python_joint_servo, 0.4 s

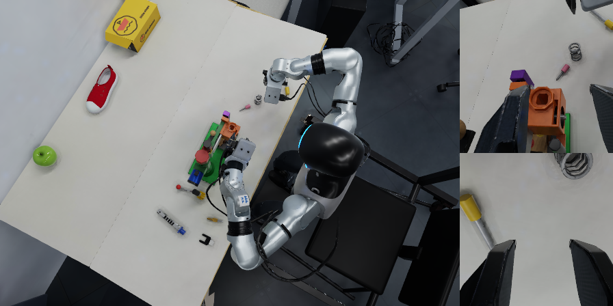R joints -123 -89 120 -20 11 19 66, 263 -251 122, 11 -13 -99, 95 32 6, 34. L joints -73 87 -37 -34 -76 30 -26, 253 23 258, 28 -86 -42, -94 -17 -28, 39. Camera 156 274 1159, 11 -21 -97, -88 -47 0
right.servo_j([-2.145, -1.556, 2.086, -0.346, 0.198, 0.323, 1.152])
right.gripper.move(0.034)
left.servo_j([-1.269, 1.514, -0.642, -0.598, -1.330, 0.531, -0.462])
left.gripper.move(0.039)

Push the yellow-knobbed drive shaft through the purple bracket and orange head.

right.servo_j([-2.057, -1.735, 2.241, -0.608, -0.171, 0.401, 1.048])
left.servo_j([-1.440, 1.417, -0.676, -0.521, -1.217, 0.669, -0.565])
left.gripper.move(0.040)
